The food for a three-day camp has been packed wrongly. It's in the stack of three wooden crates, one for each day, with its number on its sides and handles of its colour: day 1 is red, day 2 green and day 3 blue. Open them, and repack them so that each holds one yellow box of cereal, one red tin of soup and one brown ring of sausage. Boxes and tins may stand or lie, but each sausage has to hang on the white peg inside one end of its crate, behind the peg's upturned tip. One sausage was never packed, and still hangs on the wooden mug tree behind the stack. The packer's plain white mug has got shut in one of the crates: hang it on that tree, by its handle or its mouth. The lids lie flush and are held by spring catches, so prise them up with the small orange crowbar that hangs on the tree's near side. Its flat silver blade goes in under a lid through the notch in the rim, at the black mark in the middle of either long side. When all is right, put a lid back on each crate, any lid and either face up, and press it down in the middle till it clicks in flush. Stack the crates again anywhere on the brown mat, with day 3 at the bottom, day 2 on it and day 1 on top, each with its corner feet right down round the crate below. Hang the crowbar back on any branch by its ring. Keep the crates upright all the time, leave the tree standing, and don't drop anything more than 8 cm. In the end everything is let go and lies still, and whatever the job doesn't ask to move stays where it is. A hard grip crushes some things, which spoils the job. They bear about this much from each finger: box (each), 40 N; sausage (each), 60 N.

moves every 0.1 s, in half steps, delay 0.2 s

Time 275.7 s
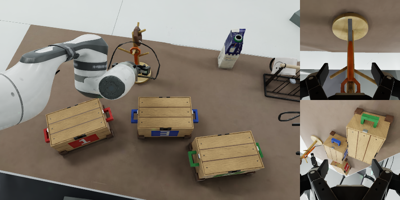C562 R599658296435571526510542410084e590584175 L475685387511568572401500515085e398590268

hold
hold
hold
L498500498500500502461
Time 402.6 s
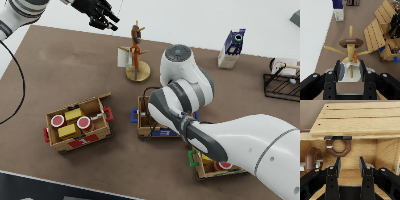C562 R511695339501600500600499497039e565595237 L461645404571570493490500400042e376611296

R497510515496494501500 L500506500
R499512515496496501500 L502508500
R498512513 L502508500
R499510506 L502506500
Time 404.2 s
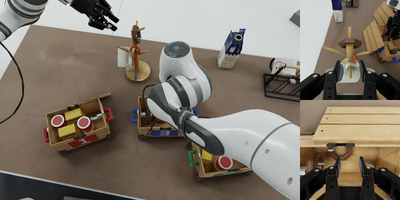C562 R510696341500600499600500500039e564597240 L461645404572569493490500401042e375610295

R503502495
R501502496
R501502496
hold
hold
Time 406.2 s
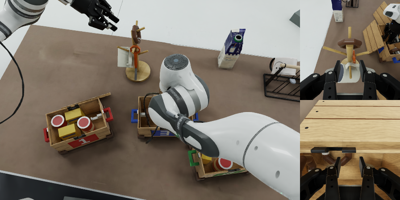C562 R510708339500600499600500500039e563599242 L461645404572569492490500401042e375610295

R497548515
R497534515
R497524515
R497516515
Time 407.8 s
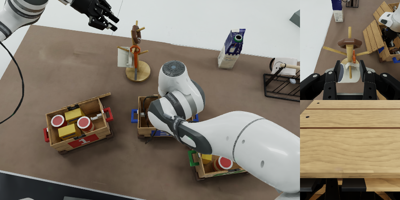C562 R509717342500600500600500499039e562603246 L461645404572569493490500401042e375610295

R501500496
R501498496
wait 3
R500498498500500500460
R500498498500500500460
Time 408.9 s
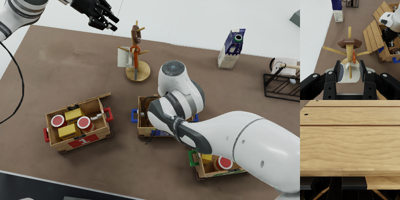C562 R510717341500600499600500499020e562603246 L461645404572569493490500401042e375610295

hold
hold
hold
hold
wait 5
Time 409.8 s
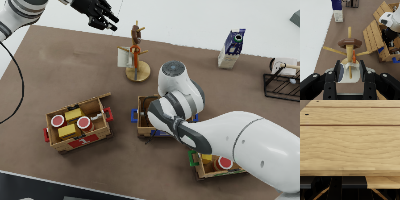C562 R509717341500600499600500499020e562603246 L461645404572569493490500401042e375610295

hold
R506484499
R510468498
R510436498
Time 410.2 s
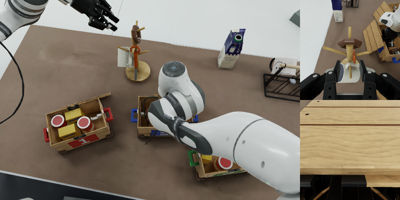C562 R509717341500600500600500499020e562602245 L461645404572569493490500401042e375610295

R510406498
R509382494
R506370491
R513368481492482500490
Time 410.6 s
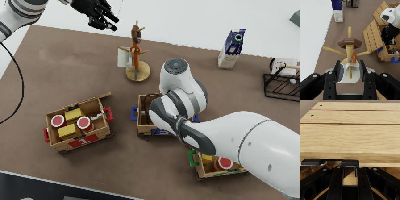C562 R510711343499600502600501499019e563600243 L461645404572569493490500401042e375610295

R519372472490466500490
R544396453489428504490
R565418434485398507490
R580442419481378508490
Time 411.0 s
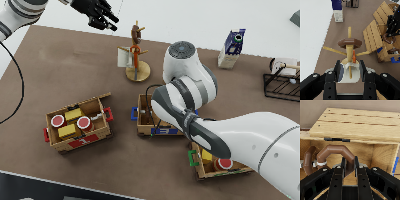C562 R513692342500600503600500508019e567595237 L461645404572569493490500401042e375610295

R587456403479368508490
R588470395479364508490
R585478392477362509490
R582486390477362507490
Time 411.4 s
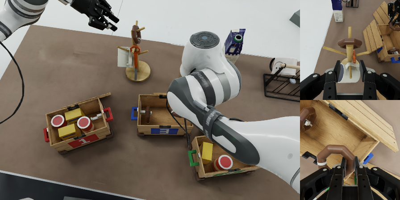C562 R526683336500600497578502562019e572589230 L461645404572569493490500401042e375610295

R580490391476362505490
R581494394478364500490
R584496396479364498490
R590502399482364493490
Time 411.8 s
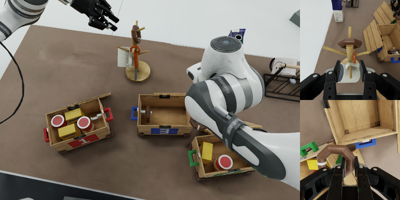C562 R540681324504599490520509598019e577585221 L461645404572569493490500401042e375610295

R595506400484362489490
R599514401487362488490
R598522406489364488490
R584536418492386489490
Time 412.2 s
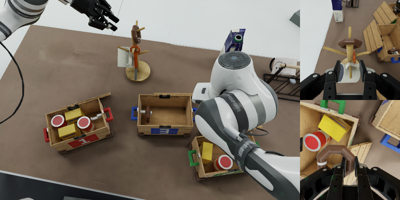C562 R553683313515598489453517587019e579583210 L461645404572569493490500401042e375610295

R567548428494408491490
R541552449495442495490
R520554466495466497490
R506532480496482499490
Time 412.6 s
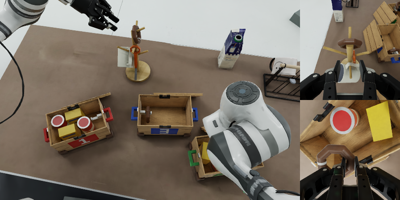C562 R565689303525597497416523549019e581581198 L461645404572569493490500401042e375610295

R500514490496490499490
R499498496496492499490
R500492498496494499490
R500492498496494499490
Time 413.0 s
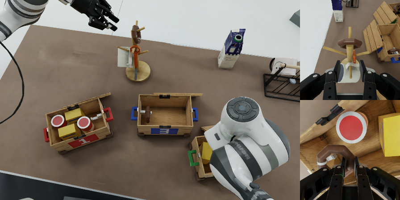C562 R567696300526597499412524542019e582581196 L461645404572569493490500401042e375610295

R500492498496494499490
R500492498
R500492498
R502492498
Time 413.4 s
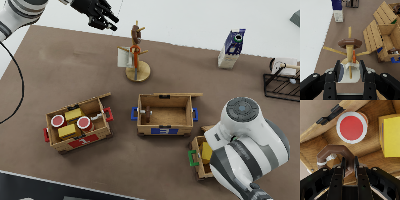C562 R567696300526597500411524540019e582581196 L461645404572569493490500401042e375610295

R502494500
R500494502
hold
hold
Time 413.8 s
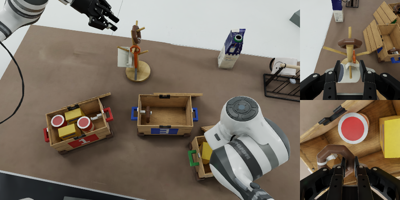C562 R567695300526597499411525539019e582581196 L461645404572569493490500401042e375610295

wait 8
R500514500498500498490
R500524498497498496490
R500530498
R500532500
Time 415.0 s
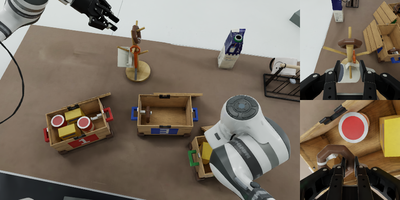C562 R567695300527596498411525538019e582581196 L461645404572569493490500401042e375610295

R498530500
R496528503
R496528503
R496530503
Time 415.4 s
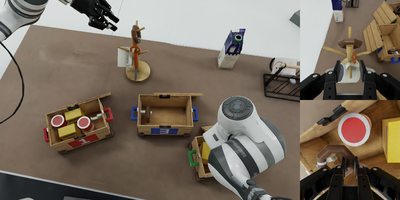C562 R567698300528596496411528537019e581581199 L461645404572569493490500401042e375610295

R498526502
R498520500
R498514500
R498510500
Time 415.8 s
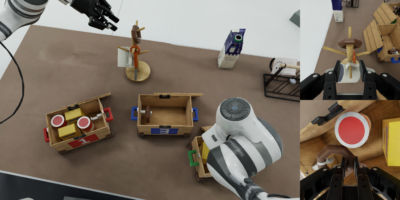C562 R567701300528596496411528536019e581581201 L461645404572569493490500401042e375610295

R498510500504504499490
R498510500504504499490
R500508500
R498506498
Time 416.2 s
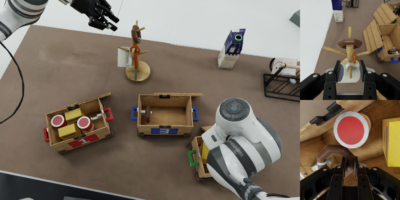C562 R567701300528596496411528536019e581581201 L461645404572569493490500401042e375610295

R498504498
hold
hold
hold
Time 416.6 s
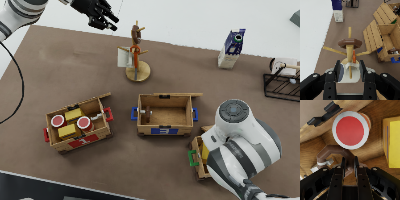C562 R567702300529596497412528537019e581581201 L461645404572569493490500401042e375610295

hold
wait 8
R500500502500500502515 L489510476502500508530
R500500502500500502515 L479522453503502514530
R500500500500500502515 L460542410503502526530
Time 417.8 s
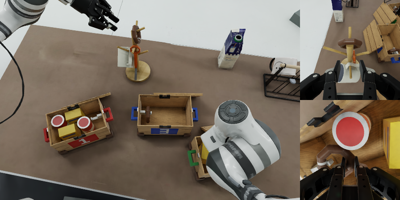C562 R567702300529596497412528537019e581581201 L461645404572569493490500401042e375610294

R504500497498502500506 L441560375505504536518
R507498495 L428572349506502544506
R507498497 L419584335507502547500
R501482496 L416594329508500551500
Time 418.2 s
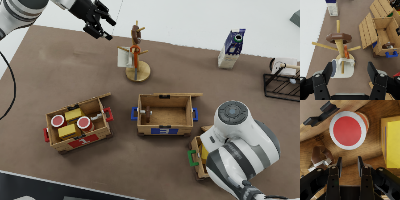C562 R566702300528596498411527537034e581581201 L458648395565576491487499401072e375603287

R495466497 L412600330510498553500
R485436499 L411602334511498555500
R480408502 L407602337513496555500
R476396501 L403598340515496556500
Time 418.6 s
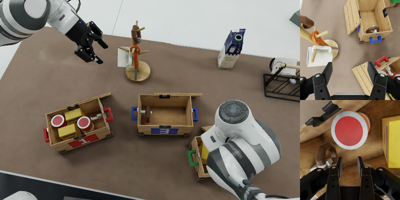C562 R567702300528596497412527538034e581581201 L449657372549587490483498401072e383589264

R477394496 L401592340515498554500
R482422493 L403586340514500552500
R488450492498494500500 L407582337514500550500
R493474493498494500500 L418588351513500544500
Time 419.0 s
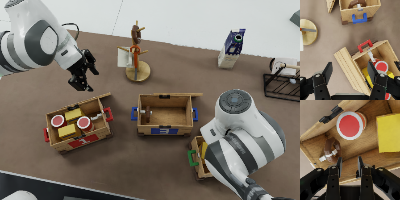C562 R564690301529596497413527540034e581581198 L439669350526596493483498402072e404585237

R495486493496494501500 L425596368512502538500
R495488493496494501500 L442596411511502526500
R495488493496494501500 L457594449509500517500
R495488495 L469570478506500509500
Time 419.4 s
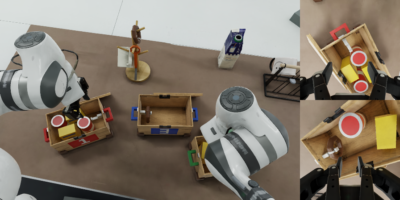C562 R564687301529596498413527540034e582581196 L430678332507600496482497402072e416591216

R497488496 L480550490
R500490498 L489530496
R502494500 L493522497
L493520497
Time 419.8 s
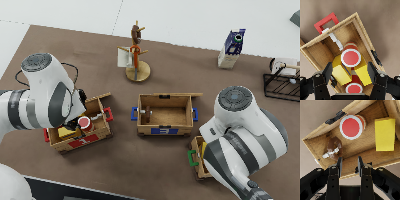C562 R563686300529596497412528537034e582581195 L426687326500600499483499401072e419594209

L493520497
L493518497
L494512499
L496506501
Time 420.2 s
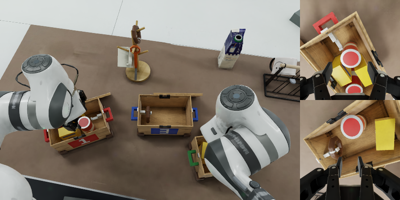C562 R563685300529596497411528537034e582581195 L426689325500600499482500402072e419594209

hold
hold
L498496500
L500496500
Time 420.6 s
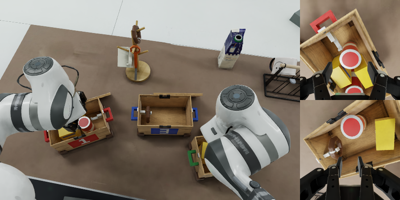C562 R563685300529596497411528537034e582581195 L425690325500600499482499402072e420595209

L500496500
hold
hold
hold
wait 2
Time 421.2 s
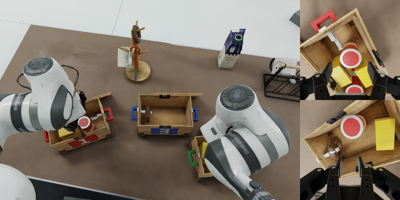C562 R563685300529596497411528537034e582581195 L425690326500600500482500402072e420595209

hold
L500514498
L502528498
L500540498
L500546500
L500548502
L503548504
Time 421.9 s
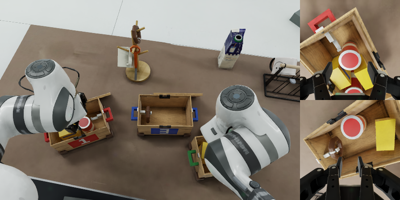C562 R563685300529596497411528537034e582581195 L425692325499600500482500402072e421595208

L505544505
L507542505
L511532506497502494500
L511524506497502493500
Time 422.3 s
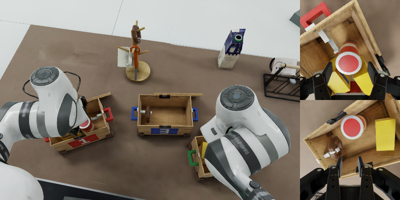C562 R563685300529596497411528537034e582581195 L424698325497600501483501402072e421595209

L513516506497502493500
L513512506497502494500
L513510504497502494500
L513510504497502494500
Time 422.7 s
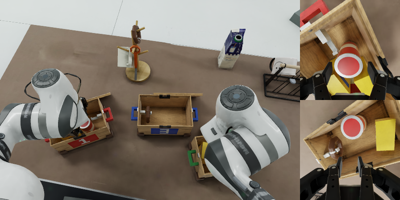C562 R563685300529596497411528537034e582581195 L424700325497600501483501402072e421595210

L513510504497502494500
L511508502
L511504502
L508498500
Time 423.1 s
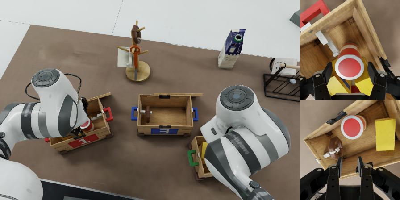C562 R563685300529596497411528537034e582581195 L424701325499600501482501402072e420594212

L504494501
L502492502
L498492500
L496494499
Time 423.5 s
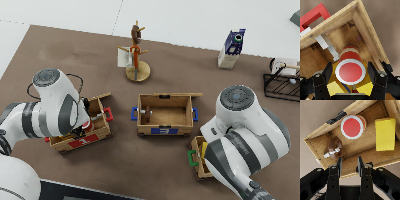C562 R563685300529596497411528537034e582581195 L426702325501600500482500402072e419593214

L493496497
L493498497
L493498497
L493498497
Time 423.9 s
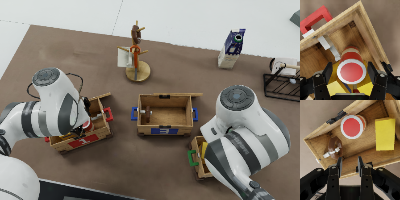C562 R563685300529596497411528537034e582581195 L426701326501600500481500402072e418592214

L493498497
R513484493501514504500 L493498497501498504460
R526466489501528506500 L493498497501498504460
R553432477504552509500 L495498497500498502460
R573400467504570511500 L495498497500498502460
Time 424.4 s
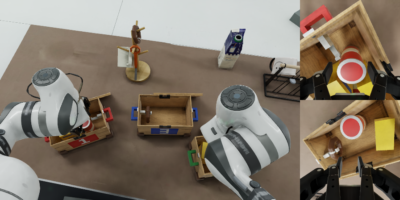C562 R563685300528596496412527540034e582581194 L426701326501600500481500402064e418592214

R583378463507580513500 L495498497500500502460
R582370460507582513500 L495498497500500502460
R566392463506566511500 L498498498500500502460
R549416470503552507500
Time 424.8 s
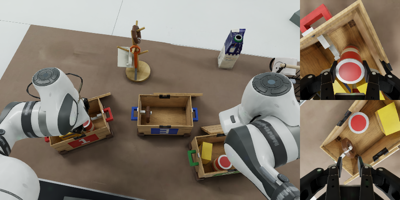C562 R571677298521597491426522563034e584581190 L425701325501600500482500402053e418592213

R526450479503532504500 L498484500
R511472486500518502500 L500468500
R504484489498508500500 L500440500
R504486491 L503416504
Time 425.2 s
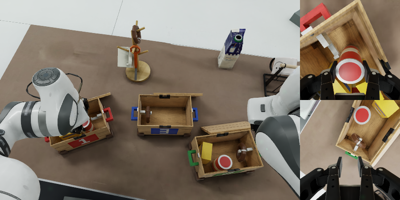C562 R580664294513599490447516584034e586582182 L425701325500600500482500402053e419593212

R504486491 L503396506
R504486491 L503386507
R503488493 L505380507
R503490495 L507376507
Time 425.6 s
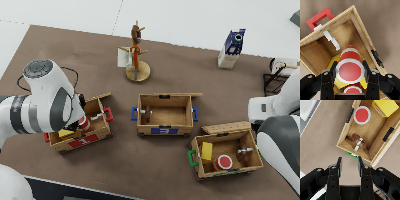C562 R580663293513599489449516584034e586582182 L424689324499600500482499402053e418594208

R502492498 L560402513500506498490
R500496498 L610428519500512498490
L654458525500518498490
L677478529498520498490
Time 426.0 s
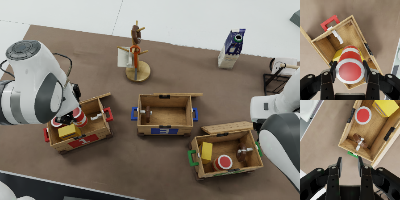C562 R580662293512599488450517585034e586582182 L427672324499600501481501402053e418596204

L688492533493522495490
L689496538491522494490
L690498546490524490490
L692498554491522487490
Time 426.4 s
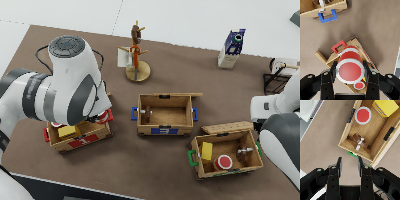C562 R580662293512599488450516585034e586582182 L450668324494600504473502404053e418595208

L692496554491522483490
L648488547490516482490
L632480541490514478490
L607468538491512477490
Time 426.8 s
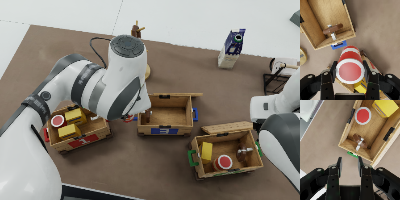C562 R580662293513599488450517585034e586582182 L475671327490599504463500407053e418590223

L632468537494514479490
L658464536497518482490
L684466533499520486490
L695472537500522490490
